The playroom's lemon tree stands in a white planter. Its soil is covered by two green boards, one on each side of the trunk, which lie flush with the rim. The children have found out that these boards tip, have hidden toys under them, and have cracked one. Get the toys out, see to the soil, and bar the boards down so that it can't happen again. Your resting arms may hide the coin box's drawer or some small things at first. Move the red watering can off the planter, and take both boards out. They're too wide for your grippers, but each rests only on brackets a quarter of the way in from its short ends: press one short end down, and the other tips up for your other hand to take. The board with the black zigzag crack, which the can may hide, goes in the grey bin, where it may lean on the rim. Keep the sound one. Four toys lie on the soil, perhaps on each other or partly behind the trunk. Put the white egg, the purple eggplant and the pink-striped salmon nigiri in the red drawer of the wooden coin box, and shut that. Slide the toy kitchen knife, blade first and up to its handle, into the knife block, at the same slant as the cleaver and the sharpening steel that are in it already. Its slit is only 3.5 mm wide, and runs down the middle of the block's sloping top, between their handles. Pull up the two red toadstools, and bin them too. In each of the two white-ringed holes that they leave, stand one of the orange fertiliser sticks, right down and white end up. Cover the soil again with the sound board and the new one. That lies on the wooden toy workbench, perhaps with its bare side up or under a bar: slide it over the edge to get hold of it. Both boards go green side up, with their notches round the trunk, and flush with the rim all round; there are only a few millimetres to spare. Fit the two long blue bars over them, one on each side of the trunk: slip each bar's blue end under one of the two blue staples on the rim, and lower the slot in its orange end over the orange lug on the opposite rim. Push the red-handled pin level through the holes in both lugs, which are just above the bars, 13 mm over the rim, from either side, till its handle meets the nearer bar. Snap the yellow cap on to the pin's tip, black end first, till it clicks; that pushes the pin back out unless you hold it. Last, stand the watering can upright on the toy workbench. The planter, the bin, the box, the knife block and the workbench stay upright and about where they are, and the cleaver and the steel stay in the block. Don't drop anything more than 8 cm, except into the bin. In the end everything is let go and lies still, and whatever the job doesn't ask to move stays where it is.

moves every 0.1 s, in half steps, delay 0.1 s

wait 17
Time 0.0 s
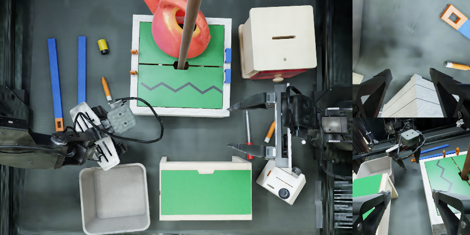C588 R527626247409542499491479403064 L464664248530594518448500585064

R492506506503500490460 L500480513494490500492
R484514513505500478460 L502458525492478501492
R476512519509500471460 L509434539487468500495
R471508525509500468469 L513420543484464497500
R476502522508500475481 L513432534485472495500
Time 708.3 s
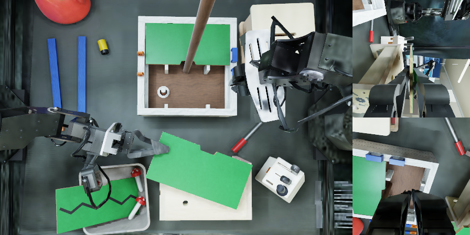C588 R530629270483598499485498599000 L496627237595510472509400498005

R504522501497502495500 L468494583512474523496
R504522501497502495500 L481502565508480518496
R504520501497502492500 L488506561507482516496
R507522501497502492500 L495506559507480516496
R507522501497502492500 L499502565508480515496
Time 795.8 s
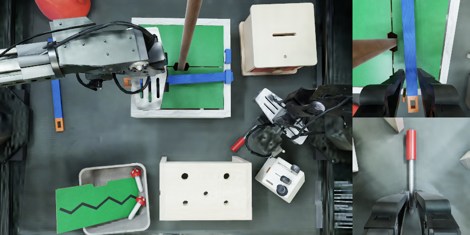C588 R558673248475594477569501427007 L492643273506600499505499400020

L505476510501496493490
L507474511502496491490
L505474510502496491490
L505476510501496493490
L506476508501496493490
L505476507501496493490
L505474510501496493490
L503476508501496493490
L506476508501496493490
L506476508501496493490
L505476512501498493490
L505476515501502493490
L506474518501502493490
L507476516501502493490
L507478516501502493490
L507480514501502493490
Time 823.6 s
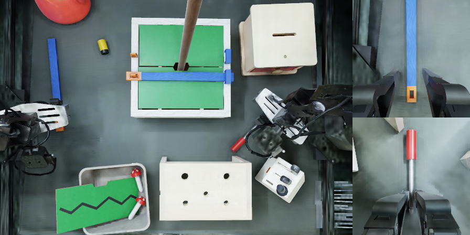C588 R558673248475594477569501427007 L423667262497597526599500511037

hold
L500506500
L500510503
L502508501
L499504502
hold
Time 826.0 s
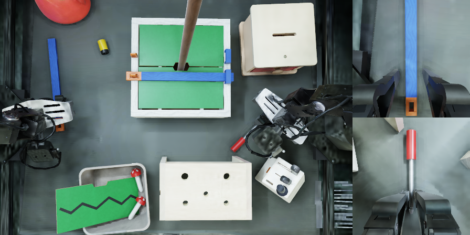C588 R558673248475594477569501427007 L423673265497597526599500512037

hold
hold
L500500500500500500462
L500498500500500500462
L504474501500500500477
L511446499500498500482
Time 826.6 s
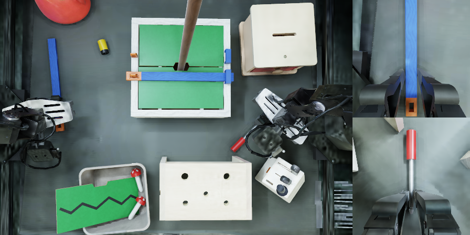C588 R558673248475594477569501427007 L422673265496597526599501512019

L530422499500488500481
L543414500500478497481
L552422500500466497490
L557430501500458497490
L558440503498454499490
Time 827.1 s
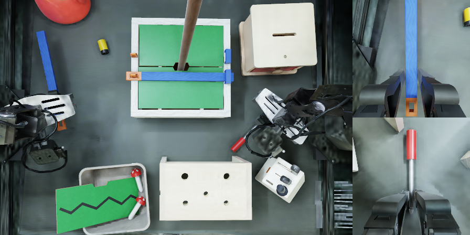C588 R558673248475594477569501427007 L428658266492596525596501527020

L557444501498454499490
L554448502498454499490
L554448502500454497490
L548450502500454497490
L548452502500454497490
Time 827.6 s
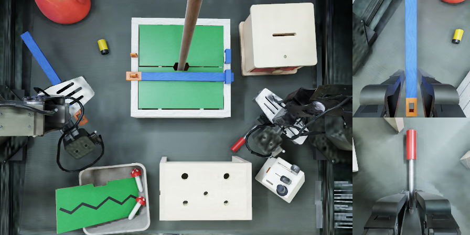C588 R558673248475594477569501427007 L438648267482596521580502559020

L544454501500454497490
L544456501498454496490
L540458500498454496490
L537460500498454496490
L534464500498454496490
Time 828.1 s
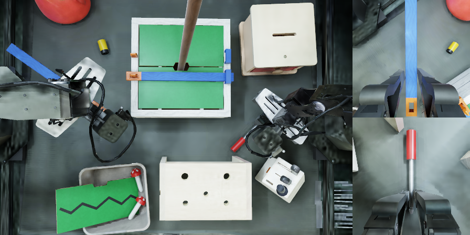C588 R558673248475594477569501427007 L446641267475596513553503585020

L534466500500454497490
L531466500500454497490
L528468501498454496490
L524470500500454494490
L523474498500454494490
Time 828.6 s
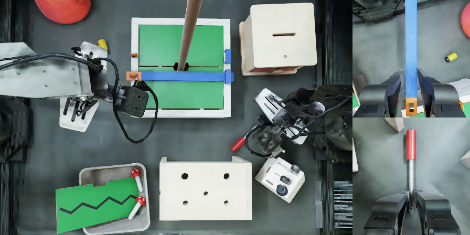C588 R558673248475594477569501427007 L451636268472596503519503598020

L520476498500456494490
L518478500500456494490
L516480500500454494490
L514480499500454494490
L513482498500456494490
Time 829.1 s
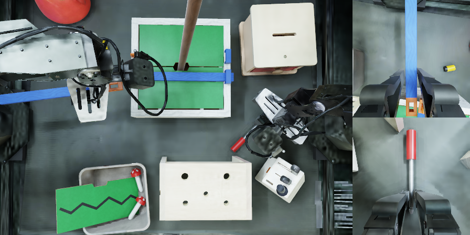C588 R558673248475594477569501427007 L453633268473596492482503598020

L511484499500454494490
L508486499500454494490
L508486499500454494490
L508486499501456493490
L507486498501456493490
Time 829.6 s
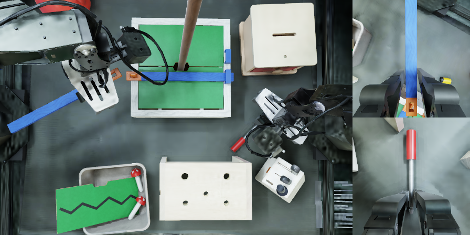C588 R558673248475594477569501427007 L453633268477596483448503585020

L504486498501454493490
L503486500500454494490
L500486503501454493490
L502488504501454493490
L503488505501454493490
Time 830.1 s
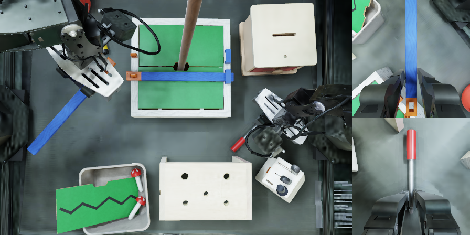C588 R558673248475594477569501427007 L454633268485596476421503561020

L503488508501456493490
L504488511502456494490
L504488514502454494490
L504490517502454494490
L504490520501456493490
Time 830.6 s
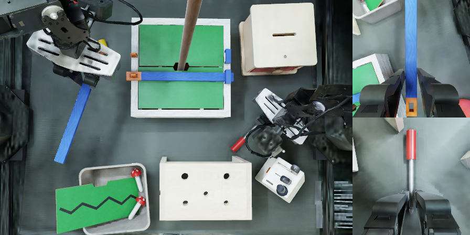C588 R558673248475594477569501427007 L454634271495596473404503528020

L505490522501456493490
L503490524502454494490
L505490525502454494490
L505490525502454494490
L505490525502454494490
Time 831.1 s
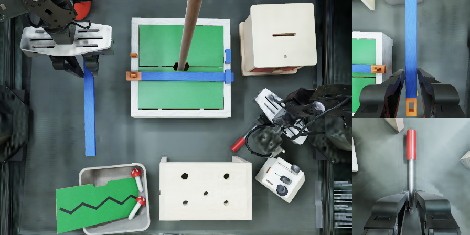C588 R558673248475594477569501427007 L455634276505596474400503492020

L505492525502454494490
L506492524504456495490
L505490522504456495490
L504490514504472495490
L504490511504474495490
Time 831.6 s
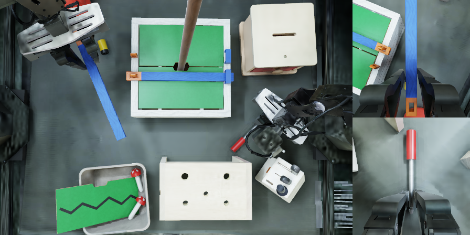C588 R558673248475594477569501427007 L455635281514597478409504458020

L504490511504470495490
L502488510502478494490
L501490508501482496490
L503490505503480497490
L502490504504478495490
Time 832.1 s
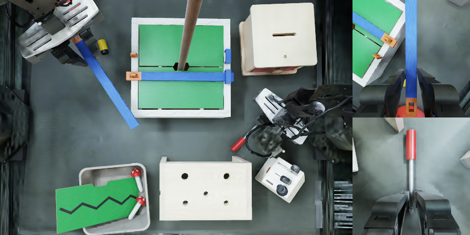C588 R558673248475594477569501427007 L455635283518597482419504442020

L502488504504480495490
L502488504503484497490
L503488503503488497490
L503490503503490497490
L503490503504492495490
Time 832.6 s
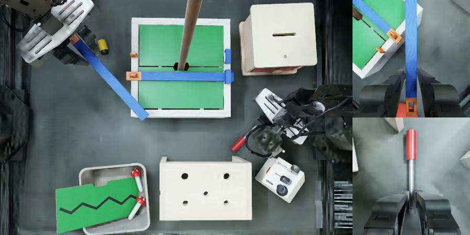C588 R558673248475594477569501427007 L456635284521597485427505431020

L502490501504492495490
L501490498503494497490
L501490498503496497490
L503490500503496497490
L504492498
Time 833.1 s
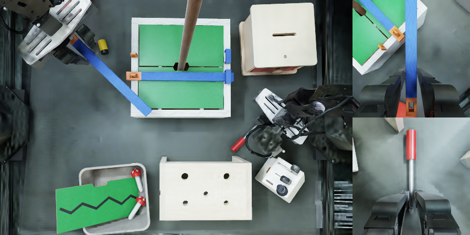C588 R558673248475594477569501427007 L456636284522597486432505427020

L503492500503498497490
L504492498503498497490
L503492497503496497490
L503490497
L503490497
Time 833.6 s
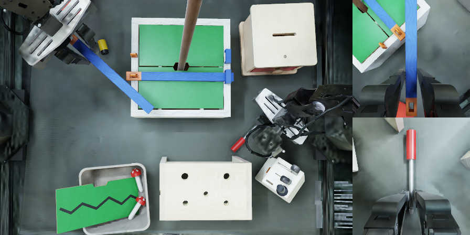C588 R558673248475594477569501427007 L456636285522597487434505425020

L503488497
L503488497
L503488497
L503490497
L503490497
L503490497
L503490497
L503490497
L501492498
L503494497
L503496497
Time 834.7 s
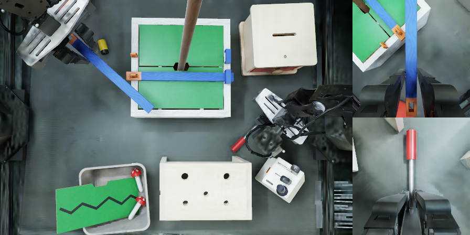C588 R558673248475594477569501427007 L455635285523597488435506425020

L503496497
L503496497
L503498497
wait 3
L498496517498490499490
L497494534498478499490
L496494557500464500490
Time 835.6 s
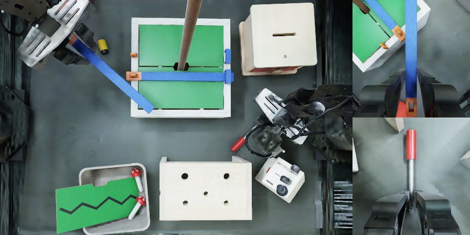C588 R558673248475594477569501427007 L455635285523597488436506423020

L494494571500456500490
L497498577500454500490
L499498578500454500490
L528500566500460500490
L557500554500466500490
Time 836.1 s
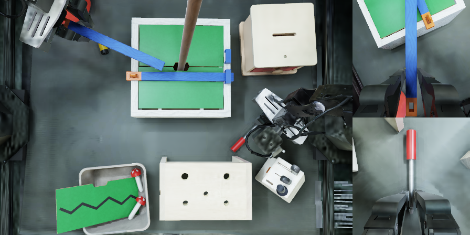C588 R558673248475594477569501427007 L455634298525597495464505407020

L555502537500478500490
L565500516501492498490
L574500503
L562498498
L558500497
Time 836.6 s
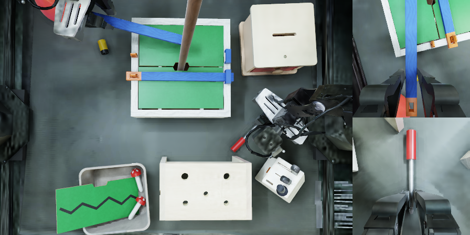C588 R558673248475594477569501427007 L468635303526597498477504403020

L561500500
L559504498
L553510493
L541514495
L532514496
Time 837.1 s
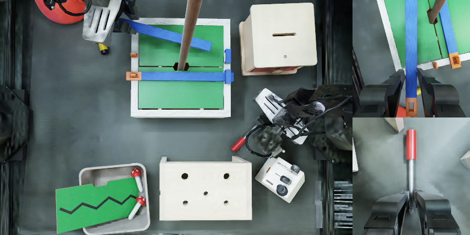C588 R558673248475594477569501427007 L479637301525597498477504403020

L525514498
L520512498
L517512499
L515514497
L513512498
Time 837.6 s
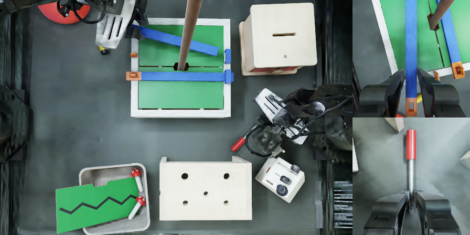C588 R558673248475594477569501427007 L483641300526597498476504403020

L510512498
L506510500
L504510498
L503512497
L503512497
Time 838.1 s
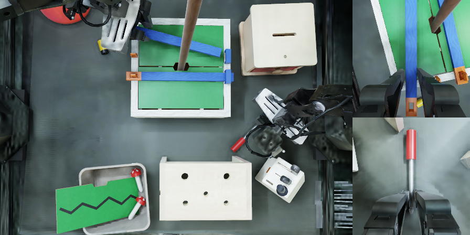C588 R558673248475594477569501427007 L485643300527596499477505403020

L501514498
L503514497
L501512496
L500508497
L498506499
